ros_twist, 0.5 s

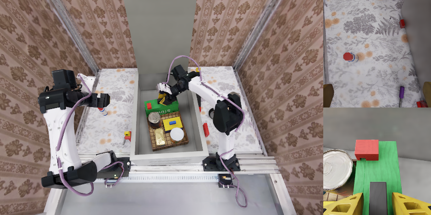R 331 29 169, -17 76 -63, 98 22 1, 29. L 258 330 304, 57 -7 -82, -13 -99 0, 92. Camera -108 3 845, 50 3 -87, 0 -100 -3

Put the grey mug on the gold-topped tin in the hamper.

right_twist: {linear: {x: 0.030, y: -0.063, z: 0.087}, angular: {x: -0.04, y: 0.03, z: -0.33}}
right_gripper: {position: 0.037}
left_twist: {linear: {x: 0.000, y: 0.000, z: 0.000}, angular: {x: 0.00, y: 0.00, z: 0.00}}
left_gripper: {position: 0.093}
